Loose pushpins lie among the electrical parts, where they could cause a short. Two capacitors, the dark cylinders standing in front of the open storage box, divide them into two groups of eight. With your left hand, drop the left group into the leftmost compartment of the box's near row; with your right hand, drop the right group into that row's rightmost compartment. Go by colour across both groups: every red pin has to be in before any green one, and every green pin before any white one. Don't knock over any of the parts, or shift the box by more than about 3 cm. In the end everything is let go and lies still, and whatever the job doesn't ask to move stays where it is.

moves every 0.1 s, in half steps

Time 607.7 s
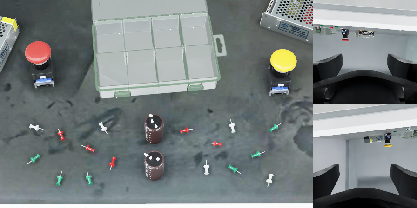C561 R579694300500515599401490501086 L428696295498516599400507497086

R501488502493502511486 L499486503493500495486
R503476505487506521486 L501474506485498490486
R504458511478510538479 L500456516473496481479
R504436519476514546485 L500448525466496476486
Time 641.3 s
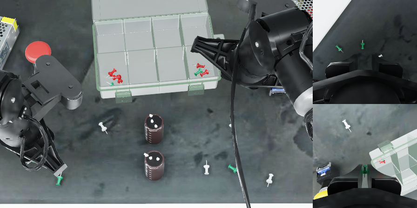C561 R529701373486593533406477524007 L457703343505598519430490571026

R489474509510492501494 L492522486490506503500
R491472508508496502494 L496522489490502503500
R491472508509498504494 L496522489490500503500
R490472506509498504494 L496522489490498503500
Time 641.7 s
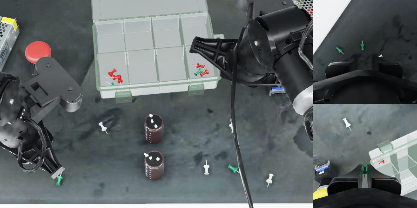C561 R529700373486593533405478522007 L456703343505598519431490572026

R491476505508500502494 L496522489490498503500
R493478504508500502494 L496520489490500503500
R496480505506500503494 L497516490492500502500
R498486504 L496508493
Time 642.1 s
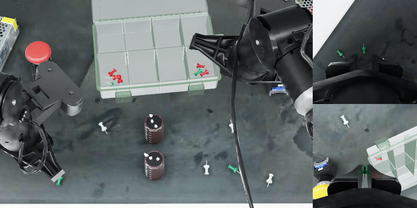C561 R529698373485592536405476522007 L456706342504599516431491572026

R499494503 L498504497
hold
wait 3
R487500510503496501494 L500520500494500501500
R477500520505494501494 L500542500488500502500
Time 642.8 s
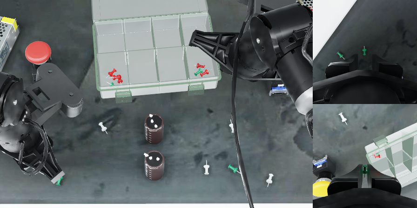C561 R528696375484591538405475521007 L456708341504599513431493572026

R454506540513474495494 L500546500488500502500
R434518554520456486494 L501536502490500503500
R443534546518446478494 L501522502
R459544533513446474494 L501516502496500500500
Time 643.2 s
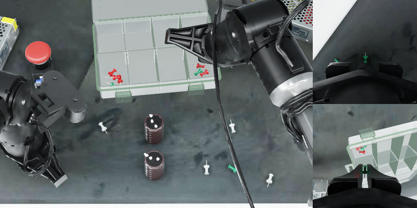C561 R518699382481589542402480497007 L455713341502600508431496572026

R480530518508464482514 L501512502498500501475
R494512510504482491512 L501510502498500501475
R506476494505492497508 L508490509504502500489
R510448481506492499500 L513472518511502496494
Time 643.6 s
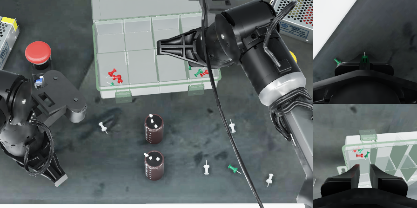C561 R517701383480589541402485485017 L456713341502600508431496572007

R528452431499476487500 L536442546524506493494
R544466387492460474500 L557416576533508490494
R554504356484442463508 L579410598540512489494
R555534351482432460508 L589422604537514488494
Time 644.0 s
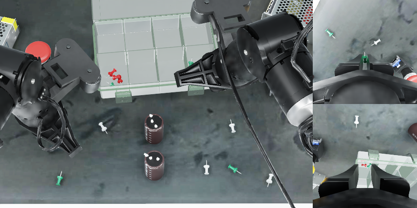C561 R524695365484593534407497464023 L464703354507597523434487574007

R554558349477424460505 L578446589529512490494
R554568349475422461500 L566460575525508491494
R546560375479428468500 L542470545518506495494
R537552396481436474500 L526472525513504495494
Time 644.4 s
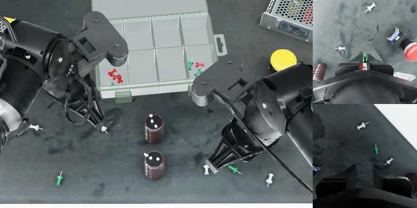C561 R532701343490598520430507429025 L472701364511595530436483575007

R523538436486460483500 L514470513511502496494
R513530463490480490500 L510468510511502496494
R507526480489492493500 L512468509511502496494
R508528486490498494500 L512468509511502496494
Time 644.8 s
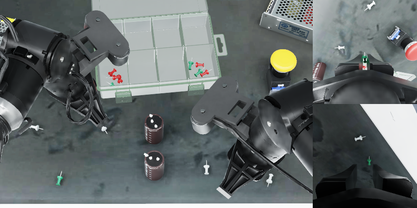C561 R533702338491598518440509421025 L472701364511594531436483575007

R508528486490498494500 L511470507510502497494
R506528487490498494500 L508474507508500498494
R506524490490498494500 L506480506507500496494
R505518493493500495500 L502488503
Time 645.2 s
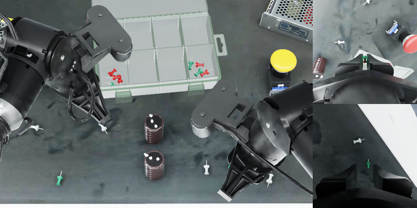C561 R534704337492598516440508420025 L474697365513593534437481575007

R505514493494500497500 L499496503
R503508494
R502504496 L497506499
L497504499
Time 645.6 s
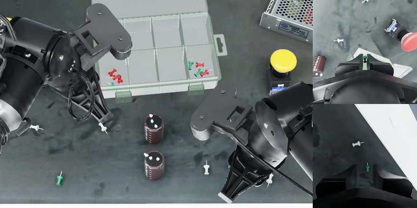C561 R534705336493599514441507420025 L474697366513593535437480575007

L499504498
hold
hold
hold
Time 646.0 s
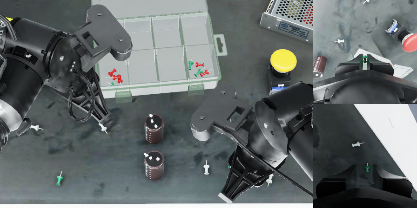C561 R534705336493599514441507420025 L474697365513593535437481575007

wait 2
R483506510500498500500 L510490513504502500494
R467514519500494500500 L520478528510502497494
R467526519496494498500 L542484557516504496494
R475536512494496497500 L559502575516506496494
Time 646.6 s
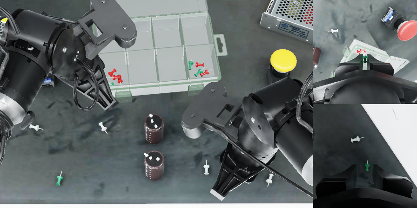C561 R531709338494599511442506419025 L478694372516590541437477574007

R485532506494498497500 L551536556506506499494
R490526503494498497500 L531560531495504503494
R493516504 L513542511495502503514
R492512502497500499500 L505514504498502501512
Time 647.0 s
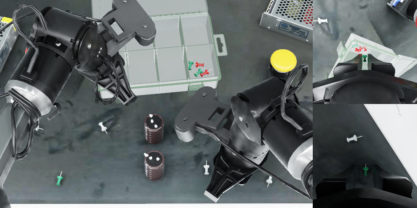C561 R531713339496600507443504418025 L482703377516590539438478576014

R494510501497500499474 L501468493503498498508
R496508500500500500474 L498438485509496495500
R493488508504502502488 L479434438497480490500
R491470517510504506494 L460444394486464487500
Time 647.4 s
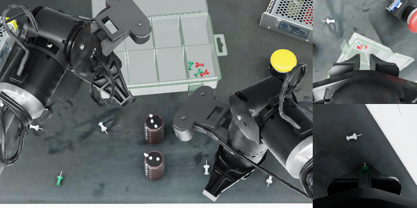C561 R530713339496600508443504418007 L480696371516590540434480572018

R481442552520520514494 L449486366471446486508
R474416584529536523494 L447524358463436487508
R468412613530550529494 L447556362457430490500
R467422625528556533494 L447574362458426494500
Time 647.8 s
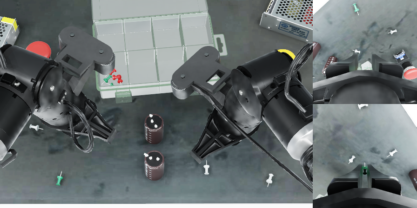C561 R525703353489597522429507430007 L471698348510596526412497547026

R471444611521552529494 L455570385464434497500
R476460592515548526494 L464560405469440499500
R485468555511532519494 L478540446480462502500
R492470530509516511494 L489526472488480502500
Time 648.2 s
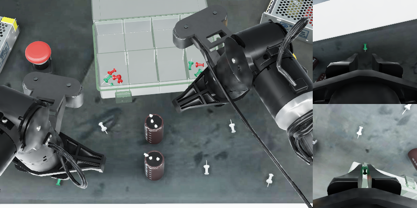C561 R522702365486595529414503449007 L466704334506598517402503519026

R496468514509506508494 L495518487490494503500
R497466511510504506494 L497518490491498505500
R497466511510504506494 L497520490491500505500
R496466509510504506494 L497520490491500505500
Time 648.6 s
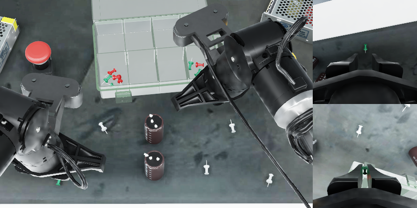C561 R522702366485594529414502450007 L466704334506598517402503518026

R498468508510502506494 L495518491491500505500
R498474508509500504494 L495516491491500505500
R499480507506500503494 L496512493493500504500
R500492504 L498506497
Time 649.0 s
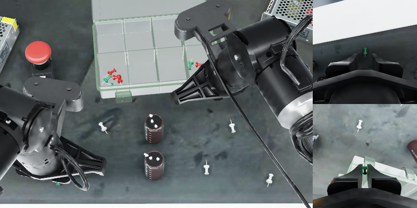C561 R521698367484593532413502451007 L466706333505599513402503518026

R499496503
hold
hold
hold
R496498516504502502494 L501520502497500502500
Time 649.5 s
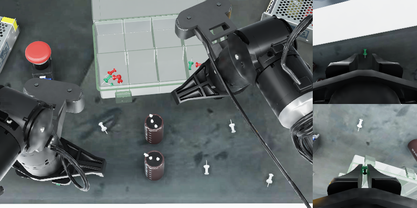C561 R521698367484593533413502451007 L465706333504599512402502518026

R490496531506504503494 L501542502490500506500
R483500563509514511494 L501546502489500504500
R475510586510526517494 L501538502490500503500
R483534572500532516494 L501524502495500503500
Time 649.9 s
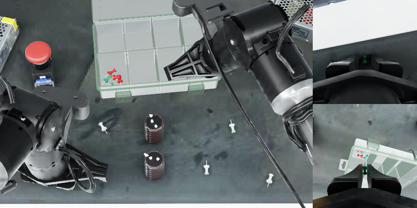C561 R518697377480589540409499458007 L465713332501600506402500518026

R489552545492532514494 L499516503
R496540521493520508514 L499512503498500501475
R499518507496510505512 L500510500498500501475
R503482501502504503508 L502490512505498497489
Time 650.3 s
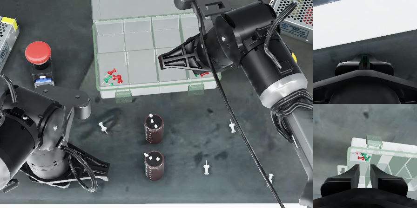C561 R517702381481590540405494468018 L466713333502600506402500518007

R504460500507504505500 L507468524512498493494
R533444481505510504500 L522440563524490489494
R561434465500516504500 L537416597534484483494
R553484444488514500508 L545416624536476479494
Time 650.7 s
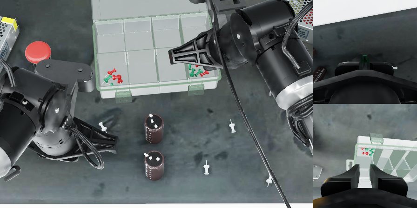C561 R522695378481589541404492473019 L471705344507598519401505513007

R534542430475510493508 L548428632534474478494
R510574432470506492505 L541452617526474481494
R499578445473504493500 L535466598521478481494
R494550465484502496500 L518474559514486488494
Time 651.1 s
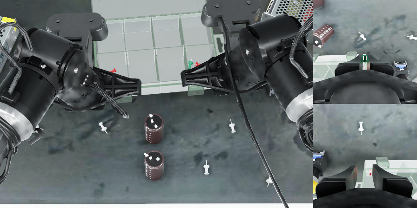C561 R526703369486594530403493479025 L478700361512594531401512501007

R493526479492500498500 L506474531511492491494
R493512488 L497472515509496495494
R495506491 L497470511510498497494
R495506491 L497470511510498497494
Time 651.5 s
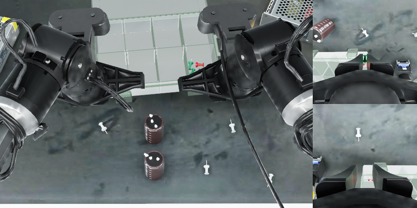C561 R526704368487595529403493478025 L479701363512594531401513499007

R495506491 L497470511509498495494
R497506490 L496472509509498495494
R499506494 L498476508508500498494
R500504496 L501482506508500498494
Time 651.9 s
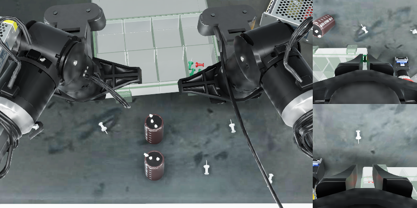C561 R526705367487595528403493479025 L478698364513593534401514499007

L502490503
L504496502
hold
L501506497
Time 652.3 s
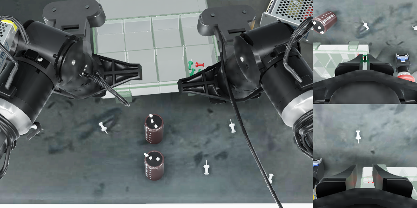C561 R526705367487595528403493479025 L478697364514592536401515499007

L499506498
hold
hold
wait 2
R517516465490500494500 L506498515502500499494
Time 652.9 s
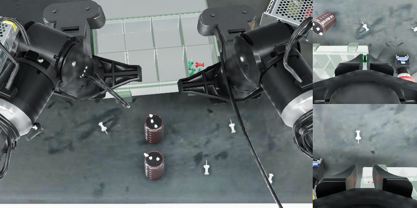C561 R526705367487595528403493479025 L478697364514592536401515499007

R533530433482502492500 L511498528505500497494
R531542437479502491500 L523502556509494492494
R522548458482502492500 L532510576510490490494
R510544481487500494500 L528526569506488490494
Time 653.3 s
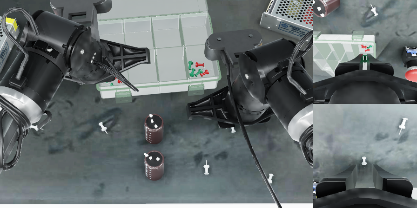C561 R530710358491598519402495480025 L482698373516590541402519497007

R506540490490500494500 L522536550501488493494
R502536496491500496500 L511524524497492495514
R502538496491500496500 L506506510500494496512
R502530499494500497474 L502474499504496495508
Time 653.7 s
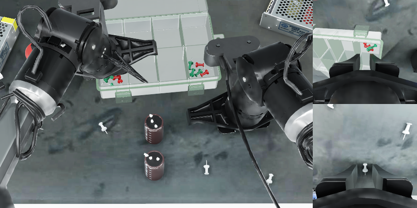C561 R530713357492598516402496480019 L484702378516590541403521492018

R501520497494500497474 L500450496508496493500
R499498503500500500488 L496442461500482488500
R497476506506500503494 L491444427491470484500
R486440531518500508494 L487494404475456484508
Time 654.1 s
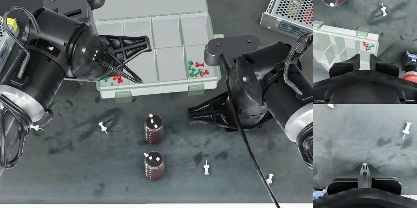C561 R530712358492598518402495480007 L482696371516590541406526480020

R473402554530500513494 L489542396464448486508
R466408565531500514494 L492566413463450491500
R469430563525500511494 L494568432468452493500
R482466540515500505494 L499540462481470495500
